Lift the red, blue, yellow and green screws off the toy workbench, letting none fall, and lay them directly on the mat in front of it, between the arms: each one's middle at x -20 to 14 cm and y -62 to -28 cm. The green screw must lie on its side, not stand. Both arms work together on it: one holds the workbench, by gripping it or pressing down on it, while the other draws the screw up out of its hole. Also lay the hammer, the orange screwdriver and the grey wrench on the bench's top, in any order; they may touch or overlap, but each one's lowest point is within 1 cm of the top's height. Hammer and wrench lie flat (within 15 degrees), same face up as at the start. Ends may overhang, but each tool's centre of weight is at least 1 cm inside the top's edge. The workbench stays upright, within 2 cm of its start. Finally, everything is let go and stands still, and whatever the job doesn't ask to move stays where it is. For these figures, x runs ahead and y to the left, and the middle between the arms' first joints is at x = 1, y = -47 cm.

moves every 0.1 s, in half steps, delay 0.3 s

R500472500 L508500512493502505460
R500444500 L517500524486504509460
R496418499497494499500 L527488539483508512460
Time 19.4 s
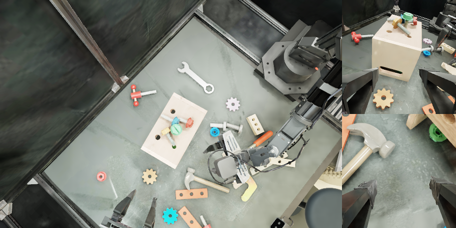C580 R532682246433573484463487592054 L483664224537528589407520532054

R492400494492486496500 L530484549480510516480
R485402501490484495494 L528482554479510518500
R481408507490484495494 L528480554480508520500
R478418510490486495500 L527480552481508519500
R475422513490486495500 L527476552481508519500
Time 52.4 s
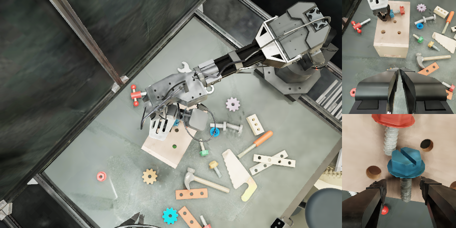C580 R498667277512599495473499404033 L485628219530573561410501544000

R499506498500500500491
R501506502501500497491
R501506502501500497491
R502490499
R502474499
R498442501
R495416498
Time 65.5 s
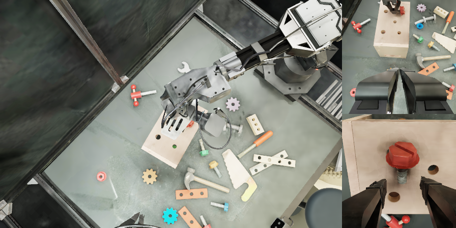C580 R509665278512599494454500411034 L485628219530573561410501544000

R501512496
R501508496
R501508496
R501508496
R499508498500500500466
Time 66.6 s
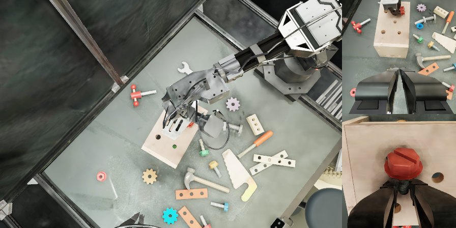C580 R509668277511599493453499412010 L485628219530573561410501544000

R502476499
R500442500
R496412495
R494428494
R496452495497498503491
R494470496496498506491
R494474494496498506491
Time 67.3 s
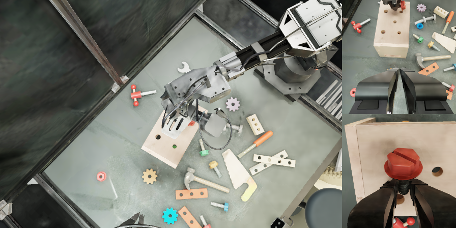C580 R510662278514599495453502412010 L485628219530573561410501544000

R494476496496500506491
R494476496496500506491
R497478497
R497484499
R497490499
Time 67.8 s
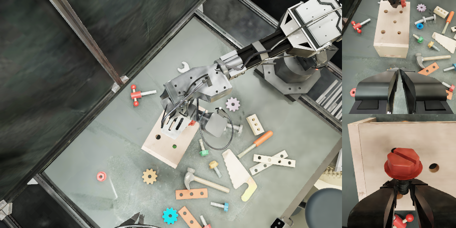C580 R509659278514599494453502412010 L485628219530573561410501544000

R499494498
hold
hold
hold
hold
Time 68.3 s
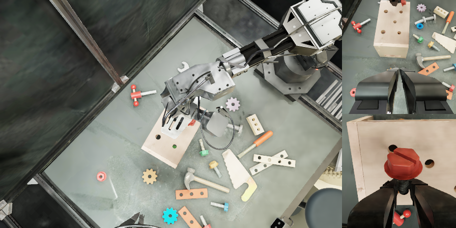C580 R509657277512599493453500412010 L485628219530573561410501544000

R515502495
R533506490
R552518486
R567528480
R571538479
R573542478
R574552480
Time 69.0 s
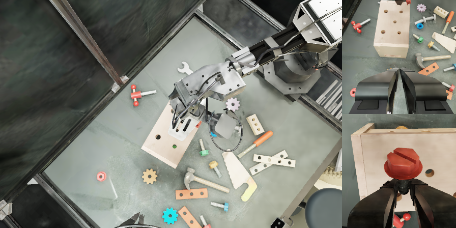C580 R514657275511599493453499412010 L485628219530573561410501544000

R574556480
R552544490
R548548491
R554558491
R552556490
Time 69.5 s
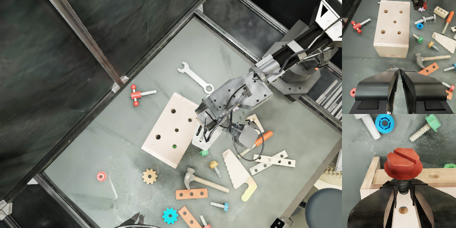C580 R528664270510599492453498412010 L485628219530573561410501544000

R551560488
R554568489
R552570492
R550576493
R547580494
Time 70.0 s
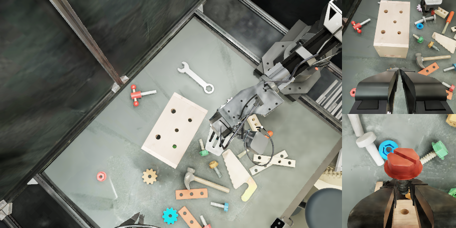C580 R538673267510599492453498412010 L485628219530573561410501544000

R542580498
R535568502504500494491
R525566506506500494491
R522564507506502494491
R520562510506502494491
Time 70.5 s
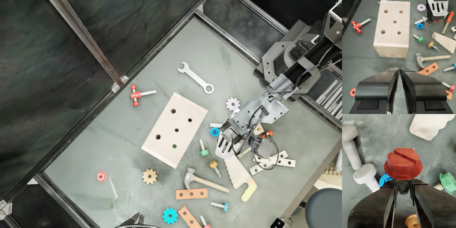C580 R546685263509599491454496412010 L485628219530573561410501544000

R520554510506500494491
R519548510506500494491
R519546512506500494491
R519544512506500494491
R519542512506500494491
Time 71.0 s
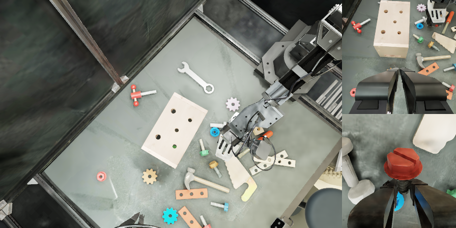C580 R547692262509599491453496412010 L485628219530573561410501544000

R519540510506500494491
R519538512506500494491
R517534513506500494491
R517530513506500494491
R515526514507500495491
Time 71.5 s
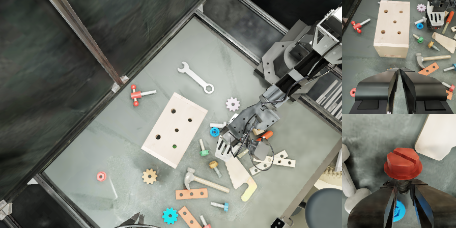C580 R548697262510599491453496412010 L485628219530573561410501544000

R516526515507500495491
R517524513506500494491
R515524514506500494491
R510518511505500496517
R507510508503500497517
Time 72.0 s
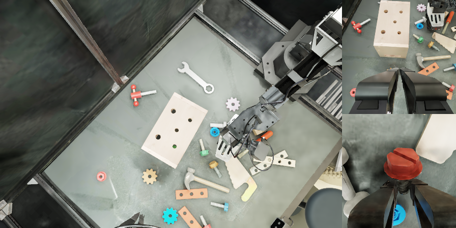C580 R548698262510599491453497412010 L485628219530573561410501544000

R503506503500500500513
R503504501
hold
hold
hold
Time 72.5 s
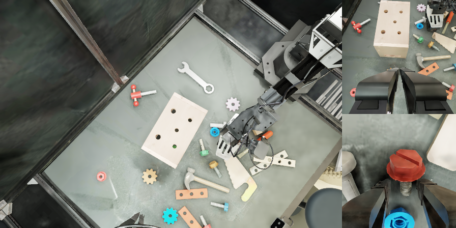C580 R550700264512599493453499412025 L485628219530573561410501544000

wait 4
R500488500500492500500 L518502504499510504530
R500476500499484498500 L538504510500520506530
R500458500500476500500 L563512516500532511520
R494442496498472501500 L575516520501538510500
R490450489497480503500 L556512514500528506500
R488448489495478504505 L552516515500528506500
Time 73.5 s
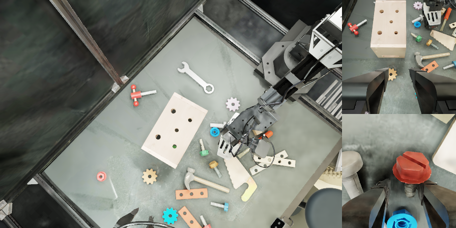C580 R551699265515599496460502408026 L490629220533575557415497552029

R488442489495474504505 L557526518501534508500
R485450488495480504500 L547520513500526506500
R490448489497480503500 L548526510500528506500
R492442488495474504500 L553538511501534508500
R492450490496480506500 L541528509499526504500
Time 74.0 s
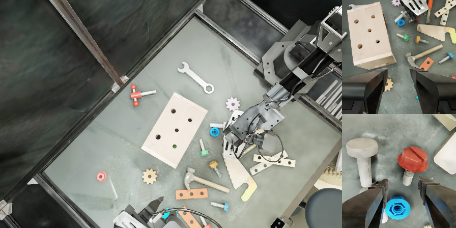C580 R551691265516599498477502403030 L502636224539579548430492571029

R502456489495478504500 L539534509499528504500
R514456486495474504500 L544546510501534508500
R510462486495480504500 L532534508501524504500
R518474485497478503500 L530540506499526504500
R527484486497474503500 L534552505498534507500
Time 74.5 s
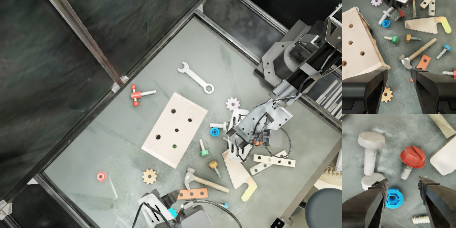C580 R553685264517599501492502400030 L510644226543582538448488584029

R523486488497478503500 L523542505498524505500
R529492492497478503500 L521544505499524504500
R533498492499474503500 L522556507501530508500
R525498493498480501500 L515544505500522506500
R529500492498478501500 L512546504498522505500
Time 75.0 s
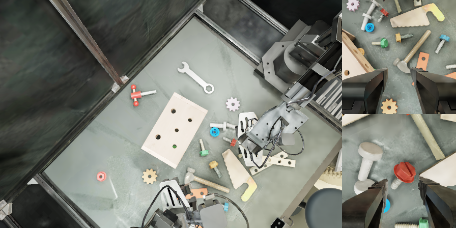C580 R560682262516599503511501401030 L517656227545585527472485595029

R533502492496474501500 L514558504498530507500
R525500493496480501500 L510544503498522505500
R529502492498478501500 L510544503499522504500
R533506492498474501500 L510554505500530506500
R539510490498470501500 L508564506499534509500
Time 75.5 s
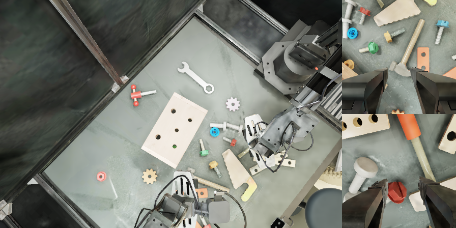C580 R567684260516599505527501404030 L521669228543589517494485599029

R535512492499470503500 L506558506499530509500
R525510493499478503500 L506542506499522504500
R514512497498482501500 L504532505501514502500
R506512498498486501500 L502524506500508500500
R502514499500488500500 L501520504
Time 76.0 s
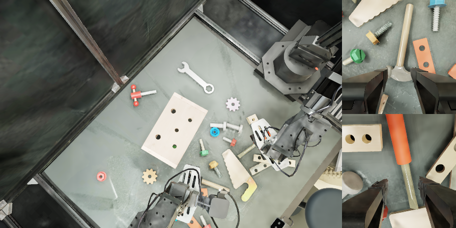C580 R575687258515599508545500411030 L522683228539592506519486597029

R502512499500490500500 L501516502500502500500
R503510501500492500500 L501512502
R500510500500494500500 L498510501499502498500
R500508500500494500500 L500508500
R502508499502492499500 L500508500501502497500
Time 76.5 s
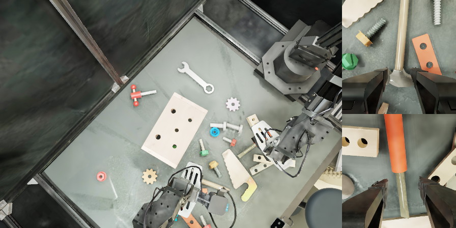C580 R577690258514599508553499415030 L523690229537593503526487596029

R502508499501492502500 L497510499500502500500
R500506500 L497506497
R498504501 L497500497
L497496497
L497494497
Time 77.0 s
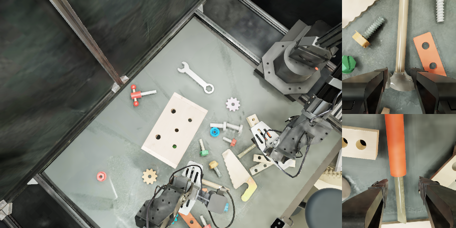C580 R578692258514599509557500418030 L523694229537593502528487595029

L499492498
L499492498
L499492498
L497492499
L497494499
L497496499
hold
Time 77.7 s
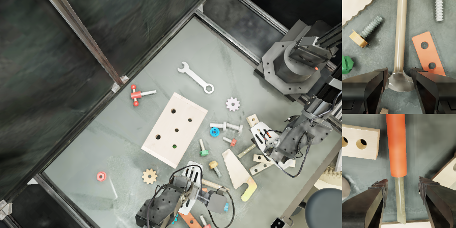C580 R577692258513599509557500418030 L523694229537593502528487595029

hold
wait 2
R503520509502498499500 L509520501
R507538514500496500500 L515540501502502499500
R510548516 L519550500
R511546513 L520550495
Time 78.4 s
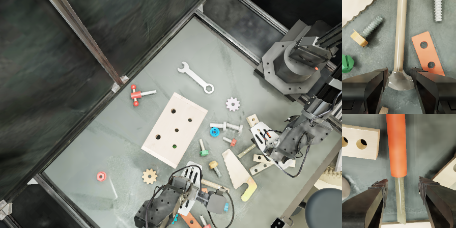C580 R577693258513599509558500418030 L523693229537593503527486595029

R508528506 L514534491
R505514502 L509520490
R506506504 L506512492
R504504505 L506510494
R504504505 L504510492
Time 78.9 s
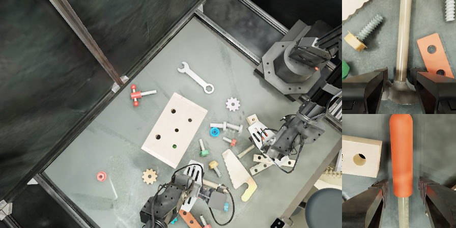C580 R578700260513599509559500419030 L525700230538593504527485595029

R503502503 L504510492
R503502503 L504508494
L503504497
R503502501502500499470 L502502499498500501471
R500500500500500500470 L501500502500500500471
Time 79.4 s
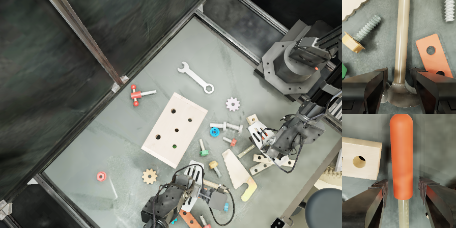C580 R579700260513599509559500419030 L526701229537593503528486595029

R500500500500500500482 L501498502500500500485
R500500500500500500482 L501500502500500500485
R500500500500500500482 L501500502500500500485
R500484500 L501484502
R500470500 L501470502
R499438496 L503438503
R495412493 L505408507
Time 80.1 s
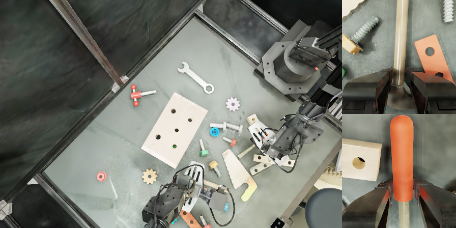C580 R579700260513599510559500419019 L526701229537593502529487595015

R492432490 L505426507
R492462488 L505458507
R493480487 L505480507
R493484487 L505484507
R492486488 L505484507
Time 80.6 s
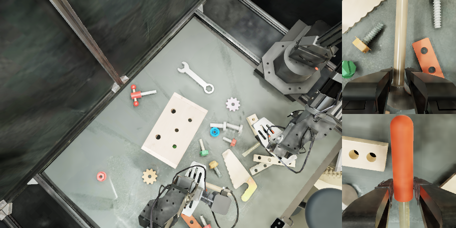C580 R580691262514598512560501420019 L525691228536593501529488595015

R491486486 L505484507
R494490489 L504488505
R496492495 L503494503
R499496498 L503496501
hold
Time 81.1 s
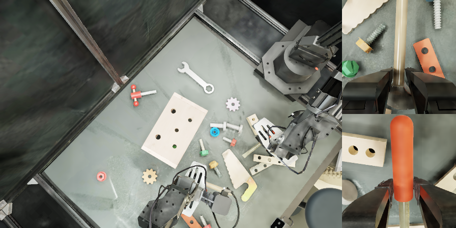C580 R579689260513599510559500419019 L526690229537593502529487595015

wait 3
L500472500
L500444500
L498408501500504500490
L493390505500508500490
L477390519500510500490
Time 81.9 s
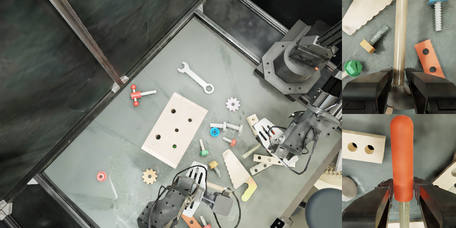C580 R579688260513599510559500419019 L526687229537593502528486595015

L459400534500510500490
L442432552501508502490
L434460560501506502490
L450482545
L448498546496504501490
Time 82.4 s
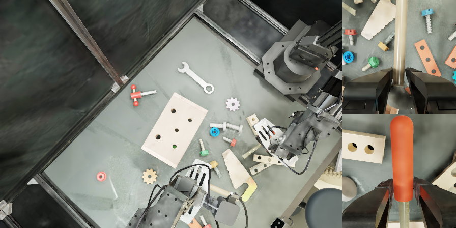C580 R579688260513599510559500419019 L522663233538593500535486593015

L444510552496506501490
L450512545
L447516547496502501490
L448518546496506501490
L448520546496506499490
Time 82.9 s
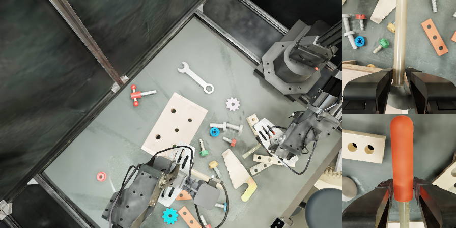C580 R579688260513599510559500419019 L512659242537593499539485591015

L455528539
L466532529
L473532520
L481528517
L482526515
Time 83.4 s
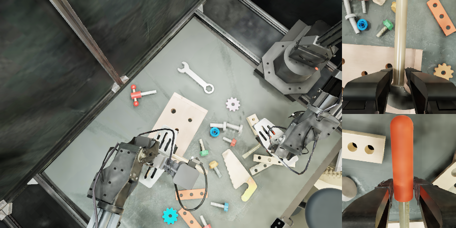C580 R579688260513599510559500419019 L502662251537593498542486590015

L484524514498502501490
L483522512
L483520512
L483520512
L482520510
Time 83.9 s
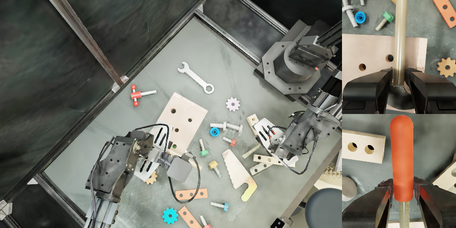C580 R579688260513599510559500419019 L499666254537593497543486589015

L487516507
L491512503
L492510503
L492510503
L492510503
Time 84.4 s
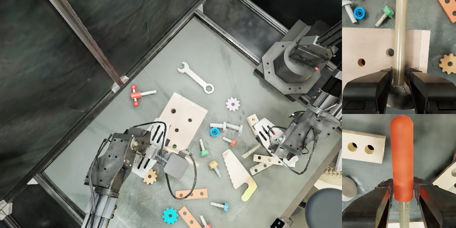C580 R579688260513599510559500419019 L498668256536593497543486589015

L494506502
L496506501497500499520
L500502500500500500520
L499502498500500500516
hold
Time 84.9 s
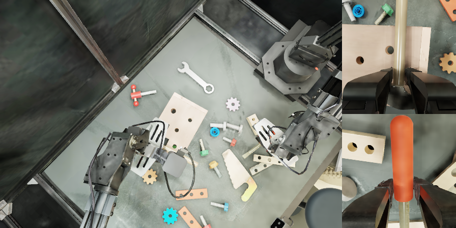C580 R579688260513599510559500419019 L497669256537593496543486589018

hold
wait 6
R496474499500510500490 L495474491
R492448501500520500490 L494448483
R471420502498532501490 L486422467
R453406504498540501490 L481410458
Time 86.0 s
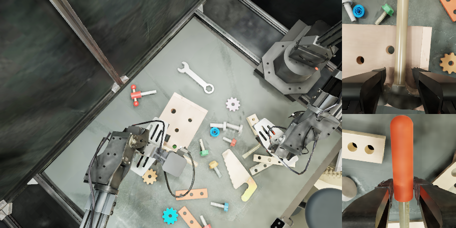C580 R579688260513599510558501419019 L497669256537593496543487589034

R428414507497544499490 L476410449
R415424507499544498490 L474420444
R412444508500540500490 L475432443
R416460509500538500490 L476440445
R432476507499530498490 L480452456
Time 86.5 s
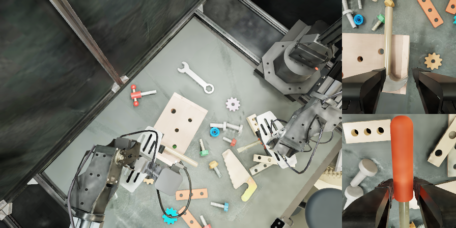C580 R569670262516599506533500406019 L493652246537593497544486589034

R428484507499528498490 L480454456
R424486506499530498490 L479454452
R424490508500530500490 L479454454
R422494507500530500490 L479452454
R422496507499530498490 L478448450
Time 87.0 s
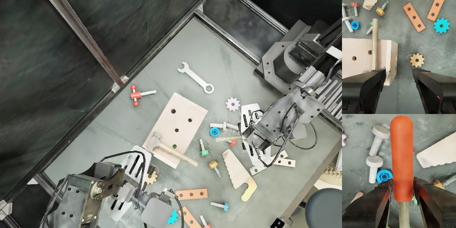C580 R554663263516599502512500401019 L489641236537593497544485589034

R420496507499530498490 L478446450
R419500510499532498490 L486466471
R416502509500532500490 L495484491
R426502507498528501490 L499494504
R424504508498528501490 L500496506
